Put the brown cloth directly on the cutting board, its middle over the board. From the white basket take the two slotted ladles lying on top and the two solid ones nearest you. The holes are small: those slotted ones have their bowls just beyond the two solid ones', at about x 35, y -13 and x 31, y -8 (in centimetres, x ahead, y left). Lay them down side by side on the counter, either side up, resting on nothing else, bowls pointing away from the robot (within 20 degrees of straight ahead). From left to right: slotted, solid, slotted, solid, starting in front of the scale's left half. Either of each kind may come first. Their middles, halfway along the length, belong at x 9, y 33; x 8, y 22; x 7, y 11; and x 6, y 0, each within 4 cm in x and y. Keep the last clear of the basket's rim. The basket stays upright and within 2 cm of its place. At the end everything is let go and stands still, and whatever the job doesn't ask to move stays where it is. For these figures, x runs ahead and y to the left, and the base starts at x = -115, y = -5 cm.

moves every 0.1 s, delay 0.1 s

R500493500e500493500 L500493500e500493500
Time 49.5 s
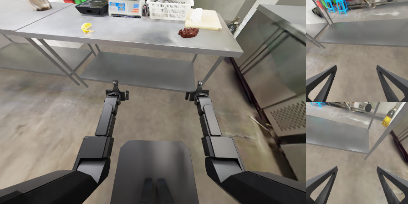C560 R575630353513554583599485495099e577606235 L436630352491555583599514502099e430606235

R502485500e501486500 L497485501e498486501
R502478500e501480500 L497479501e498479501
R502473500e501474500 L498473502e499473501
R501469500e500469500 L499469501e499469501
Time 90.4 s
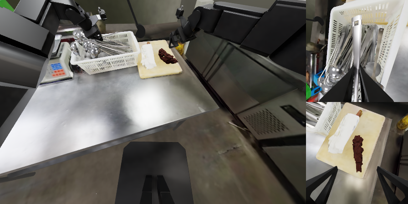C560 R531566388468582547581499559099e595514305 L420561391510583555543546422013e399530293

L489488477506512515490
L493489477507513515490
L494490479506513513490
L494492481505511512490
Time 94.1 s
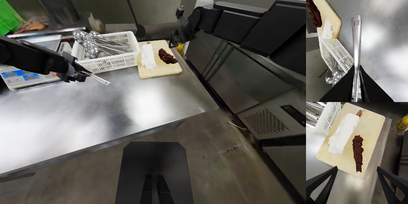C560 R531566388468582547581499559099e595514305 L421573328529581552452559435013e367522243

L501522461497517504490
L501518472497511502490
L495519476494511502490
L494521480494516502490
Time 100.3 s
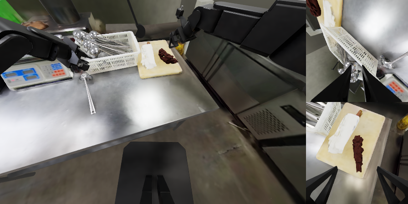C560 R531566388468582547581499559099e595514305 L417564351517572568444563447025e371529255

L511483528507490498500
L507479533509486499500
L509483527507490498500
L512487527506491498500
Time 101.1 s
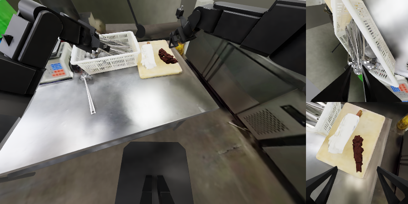C560 R531566388468582547581499559099e595514305 L424558372492560579460571442025e388543277

L505487531502489503500e525490531
L511494530501489504500e528490530
L499499533500484509500
L501500524499489503500
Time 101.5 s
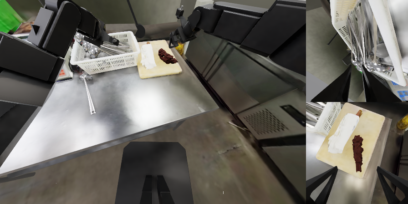C560 R532567390468582547582499558099e595516307 L425558387473557578465569437025e398545292

L508503522499491503500
L496501525501485507500
L492505530500486506505
L501509531499493502505e524478520
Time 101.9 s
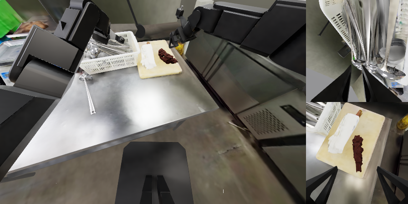C560 R532567390468582547582499558099e595516307 L426560397455554571471567431026e409544301

L487508526500496502500e512476513
L478507520500497502500
L480506515500497502500
L488500510
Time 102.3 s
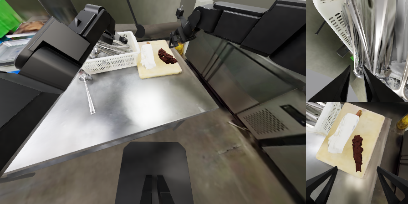C560 R532567390468582547582499558099e595516307 L424566406452554569473566430029e416538306

L494496510
L495494511
L493496509
L492496508
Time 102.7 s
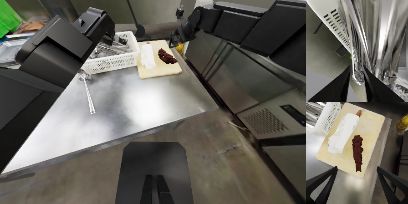C560 R532567390468582547582499558099e595516307 L421569410452555568474566429029e418536308

L493495508
L496492506
L496491506
L496492507
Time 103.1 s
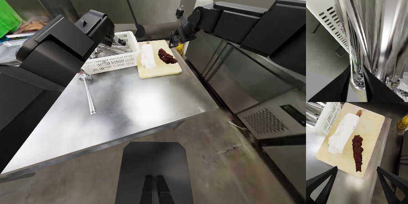C560 R532567390468582547582499558099e595516307 L420571411451555568474565429029e420535309

L496492507
L497491505
L498490504
L499489504
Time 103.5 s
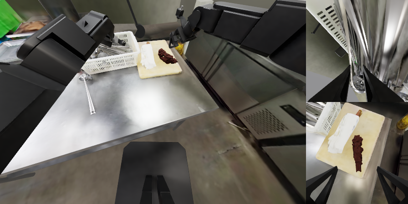C560 R532567390468582547582499558099e595516307 L419572412451555568474565429029e421534309

L499489503
L499489503
L499489503
L499489503
L499489503
L499489503
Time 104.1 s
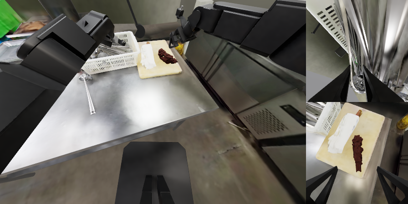C560 R532567390468582547582499558099e595516307 L419572413451555568474565429029e421534309

L499491502
L499495501
hold
hold
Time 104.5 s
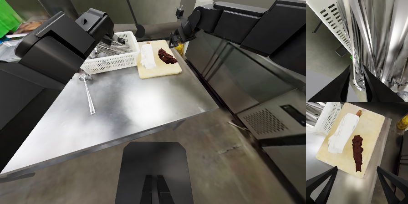C560 R532567390468582547582499558099e595516307 L419570413451554569474566429029e421533310

L499498500
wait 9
L498499505
L497498509
L493500509
L497504508498500500500
L498509506
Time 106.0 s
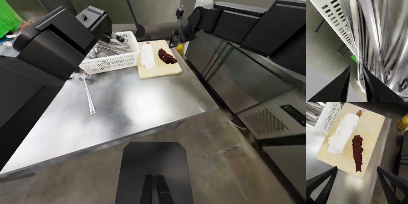C560 R532567390468582547582499558099e595516307 L417568417452553570473567431029e424530311

L495509505
L495508504
L496508504
L499505502499499500471
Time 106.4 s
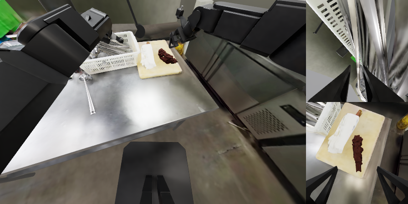C560 R532567390468582547582499558099e595516307 L415571419452553570472566430029e428527313

L501503499499499500471
L501502499499499499484
L501503499
L501502500
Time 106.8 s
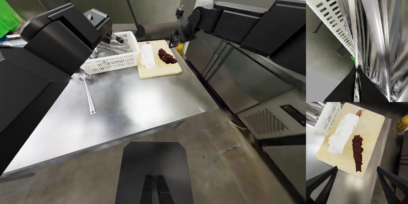C560 R532567390468582547582499558099e595516307 L415571420452553569473566430005e431526314

L502502500
L501495499
L501487500
L501479500
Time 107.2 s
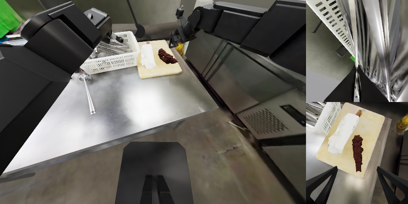C560 R532567390468582547582499558099e595516307 L414570420451554568474565429005e431525314

L501474501
L501473499502504499496
L491475494502505497496
L483477485502510495496
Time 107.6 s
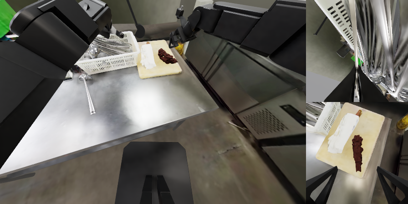C560 R532567390468582547582499558099e595516307 L417562419453555569471565430005e427522313

L483481478500514494496
L484482474500517494496
L487483473500517494496
L490485475501516496496
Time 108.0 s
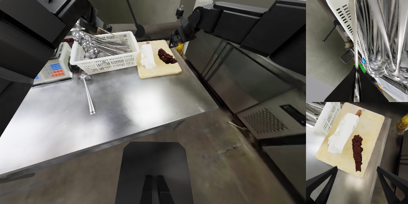C560 R532567390468582547582499558099e595516307 L410553411472559576465568435005e406522303

L491488477500514497496
L492493481499510497496
L493492485500508497496
L496494489500506498496
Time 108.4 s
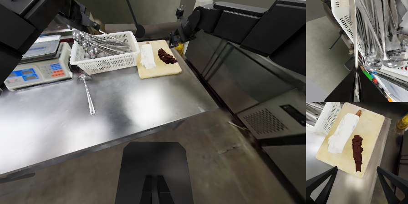C560 R532567390468582547582499558099e595516307 L407550403489561579458569441005e394520294

L495494492500504499496
L497495496
L497495498
L497496499
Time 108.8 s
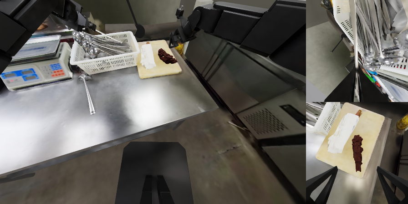C560 R532567390468582547582499558099e595516307 L406549401494562579456569443005e390519291

L497496499
L496496498
L496496498
L496496499
L496497499
L492498491501503499496
L488499483501506498496
L478504472500509497496
L475508466499511497496
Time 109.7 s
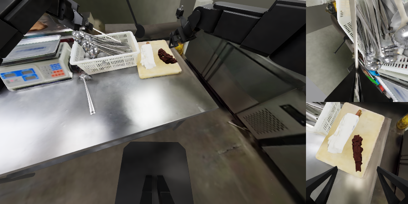C560 R532567390468582547582499558099e595516307 L405547398502560580453571448005e387519287

L479513470498508498496
L483513471498509498496
L488510469499513497496
L481512466499512498496
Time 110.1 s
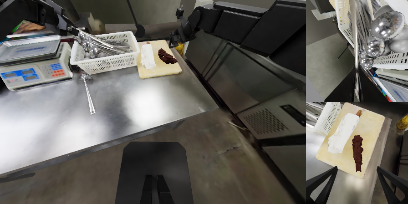C560 R532567390468582547582499558099e595516307 L399548387518560578449573456005e378518275

L473513464498511497496
L476513464498512497496
L477512467499510498496
L477513466498510498496
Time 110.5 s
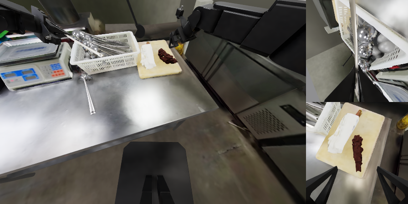C560 R532567390468582547582499558099e595516307 L393551375535558573445576466005e371518263

L478513465498512497496
L477513469499510497496
L472517469498509497496
L473518467498512496496
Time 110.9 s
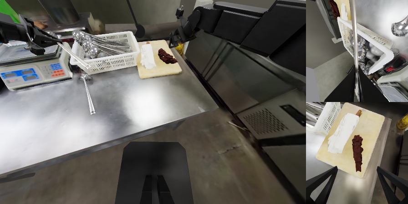C560 R532567390468582547582499558099e595516307 L388554363552557564441578478005e368518255

L475516475498507497496
L475519475497506497496
L480520470498510496496
L479521476498506498496
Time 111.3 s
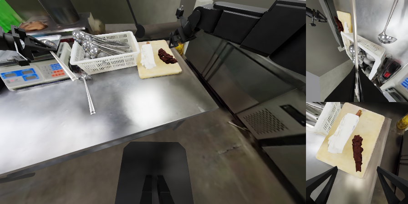C560 R532567390468582547582499558099e595516307 L384558352567554552443581489005e367519251

L479525477498504499496
L485526476499505499496
L485535473498505499496
L486526478498503499496
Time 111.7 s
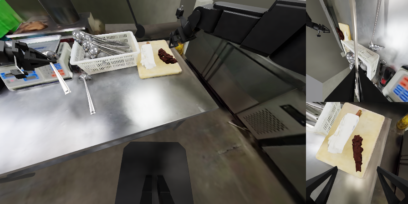C560 R532567390468582547582499558099e595516307 L381567344574552543444583497005e366521251

L488527483498503500496
L494530484499505499496
L496538484498505499496
L501542485498507498496
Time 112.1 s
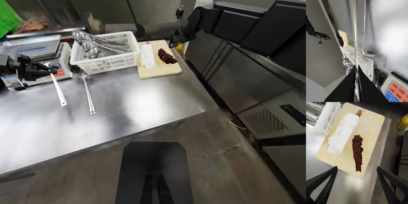C560 R532567390468582547582499558099e595516307 L378577336577552537443582501005e367524251

L505539488498507497496
L501529493498503499496
L498523495499501499496
L497520495499501499496
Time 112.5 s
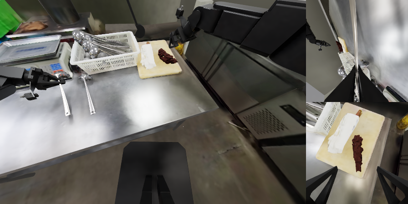C560 R532567390468582547582499558099e595516307 L379588331581551529445584506005e369531255

L499521496
L502518499
L500514499
L499514499
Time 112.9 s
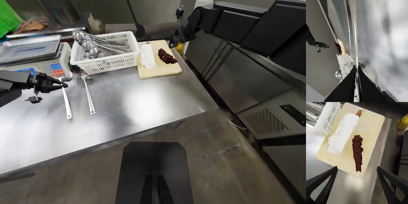C560 R532567390468582547582499558099e595516307 L379594330581551527446584506005e370534257

L500513500
L501511500e505504509
L501511500e505503510
L499513498
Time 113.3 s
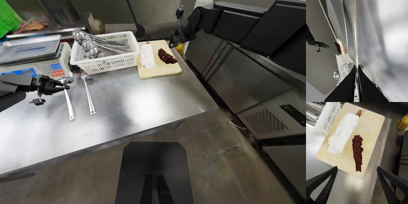C560 R532567390468582547582499558099e595516307 L379598329582550527446584505005e371536259

L500506504
L501504504501500500522
L501502503501500499522
L500501503500499499518
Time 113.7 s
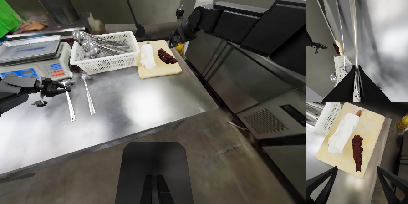C560 R532567390468582547582499558099e595516307 L379600329582551527446584505015e372537261

L500501503
L501501502
L501501502
L501501502
L501501502
L501501502
L502501502
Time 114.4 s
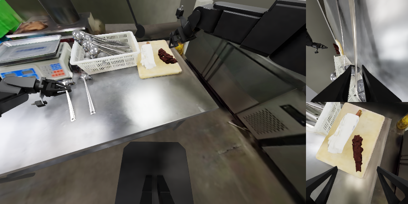C560 R532567390468582547582499558099e595516307 L379600329582551527446584505025e372538261

hold
hold
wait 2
L492495497
L485490495
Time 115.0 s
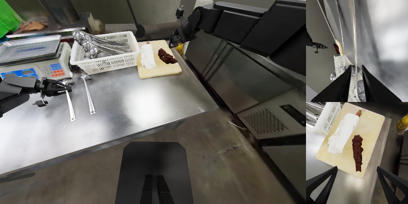C560 R532567390468582547582499558099e595516307 L379600329582551527446584505025e372538261

L480485495501498501500
L479481496501496501500
L490477499500490499500
L497474501499484499500
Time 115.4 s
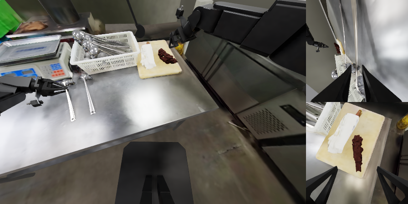C560 R532567390468582547582499558099e595516307 L375597330581549530448585502025e372536259

L510473494497486499500
L521477496497486497500
L529478500497487496500
L529478501497486497500
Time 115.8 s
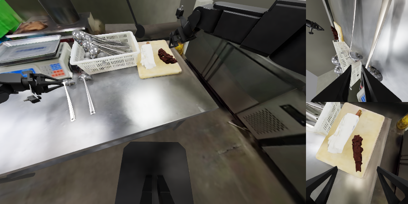C560 R532567390468582547582499558099e595516307 L376589332571549551451586484025e366525248

L532474506497487494500
L535472509496489490500
L535474515497490489500
L534473517498491490500
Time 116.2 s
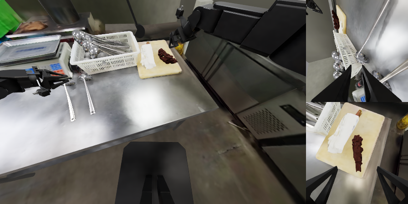C560 R532567390468582547582499558099e595516307 L386583337562548562465588468025e364518242

L525478513499494493500
L527479514499494492500
L527480517497490491500
L529480515499494493500
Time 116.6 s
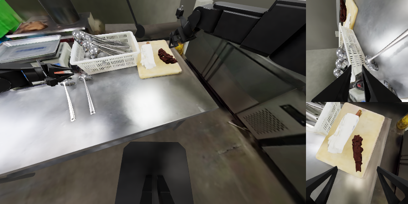C560 R532567390468582547582499558099e595516307 L393577343556545570481589458025e364517242

L535480517499495491500
L534482519497492490500
L531481516499495492500
L532480516500494491500
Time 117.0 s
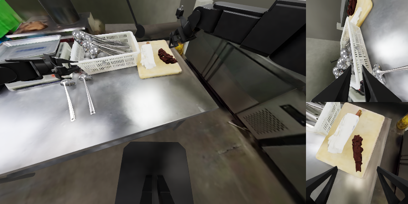C560 R532567390468582547582499558099e595516307 L403572350551542575498588453025e365519245

L529481518497490490500
L527483513499495493500
L529481515500495492500
L525483518497489490500
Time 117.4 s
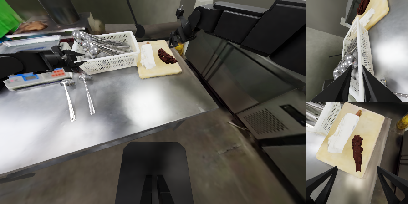C560 R532567390468582547582499558099e595516307 L411568357545540580516585449025e366522250

L529480520495491494500
L531481518493494497500
L524481516491495504500
L518483514489496510500
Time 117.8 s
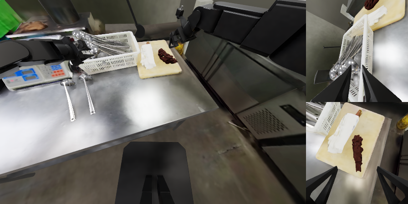C560 R532567390468582547582499558099e595516307 L419565364533548581528577443025e369524258

L515482516489497510500
L511486517488496511500
L506491516487494511500
L507491516487495511500e520493534
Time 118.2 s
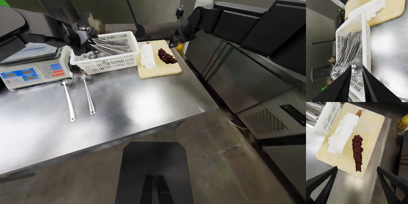C560 R532567390468582547582499558099e595516307 L425560368519567571520569430025e374522270

L505492515487495512500e522492534
L504491516487494510500
L502489515488494511500
L499494514487494512500
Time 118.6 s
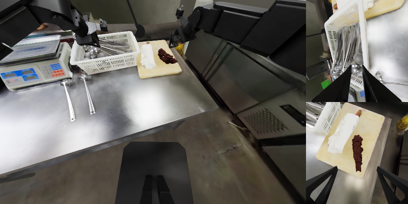C560 R532567390468582547582499558099e595516307 L427558372502582557514556418025e383518283

L500498512486494511500
L499498513486493512500
L497498512486493512500
L497499511486494512500
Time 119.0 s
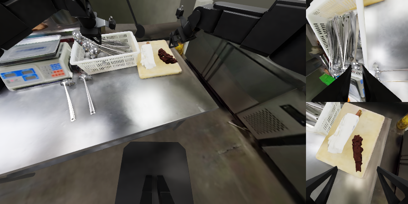C560 R532567390468582547582499558099e595516307 L428558376483591538512540409025e395512295

L495502512489494510500e537474523
L494504514491494508500e537475520
L487510513495496507500
L487517512499497502500
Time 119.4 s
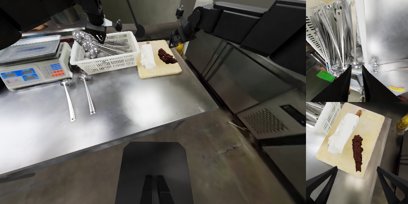C560 R532567390468582547582499558099e595516307 L429560380470593523511528405025e409504304

L487520507
L490517502e506500503
L496516501e506499503
L495512502
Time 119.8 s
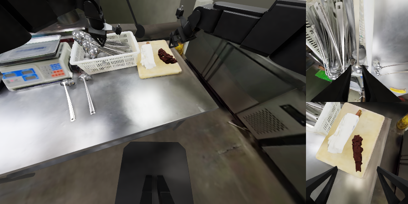C560 R532567390468582547582499558099e595516307 L426566383470593522513527404025e412505306

L495508503
L495509501
L495509501
L496510500
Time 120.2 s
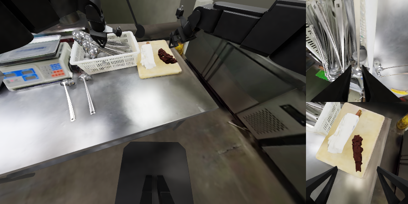C560 R532567390468582547582499558099e595516307 L425567384470592523513528405025e414505307

L497511499
L497512500
L496512500
L497510499
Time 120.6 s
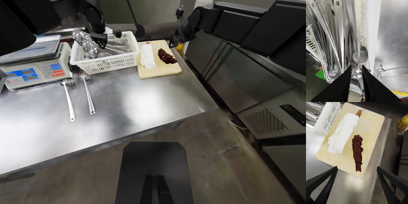C560 R532567390468582547582499558099e595516307 L424569385470592523513528405025e414506307

L498507498
L498505498
L498505498
L498505498
L498505498
L498505498
L498505498
L499504499
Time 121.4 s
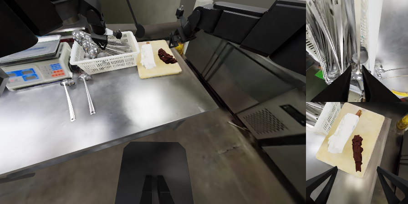C560 R532567390468582547582499558099e595516307 L424571385470593523513528405025e415506307

L499503499
hold
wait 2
L498505500
L496509499500499501500
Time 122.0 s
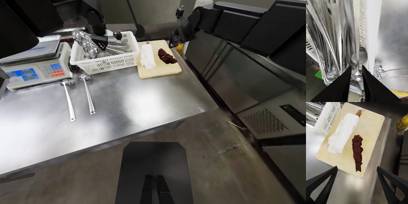C560 R532567390468582547582499558099e595516307 L423572385469593522513527405025e415507307

L496511499
L496511500
L496509502
L495508502
